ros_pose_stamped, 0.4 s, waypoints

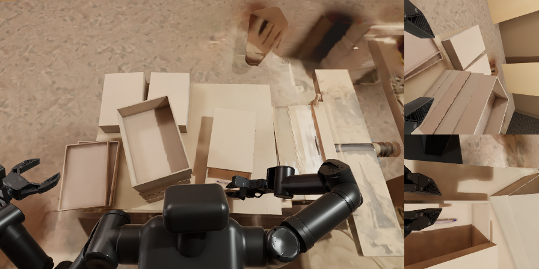R 258 -150 63, 7 57 -82, 99 -13 0, 24. L 264 550 427, 71 -41 -57, -49 -87 2, 103. Camera 1 -33 1341, 40 2 -91, 2 -100 -1
right_pose: {position: {x: 0.2577, y: -0.1502, z: 0.0626}, orientation: {x: -0.717, y: -0.630, z: -0.225, w: 0.197}}
right_gripper: {position: 0.0244}
left_pose: {position: {x: 0.2636, y: 0.5498, z: 0.4269}, orientation: {x: 0.860, y: -0.219, z: 0.444, w: 0.125}}
left_gripper: {position: 0.1030}

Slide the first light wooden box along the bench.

right_pose: {position: {x: 0.2587, y: -0.1425, z: 0.0521}, orientation: {x: -0.718, y: -0.629, z: -0.225, w: 0.198}}
right_gripper: {position: 0.0250}
